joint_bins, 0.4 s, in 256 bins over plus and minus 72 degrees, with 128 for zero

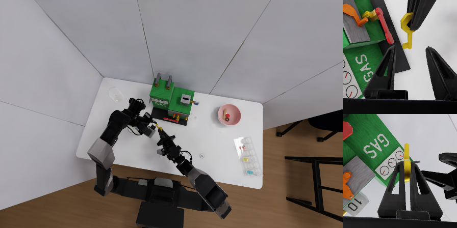R joints 52 121 -54 -57 -11 -137, 355 67 149, 74 64 -20, -38 65 66, 7. L joints -20 126 -130 75 -28 98, 370 109 184, 7 -54 -84, -83 44 -35, 41. Camera 235 -16 952, 27 4 -96, 16 -99 0

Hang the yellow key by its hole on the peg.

128 128 128 128 128 128 0 126 126 140 116 128 125 83
